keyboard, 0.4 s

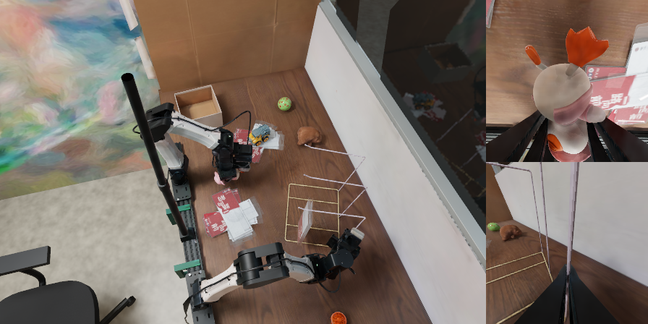R 384 1092 388, 60 16 78, 79 1 -61, 3. L -71 1170 652, -3 100 -1, 28 0 -96, 43. Camera 1240, 0 85 52, 100 0 0

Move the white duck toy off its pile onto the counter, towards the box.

R> x3 L> a6 f17 w34 q9 x11
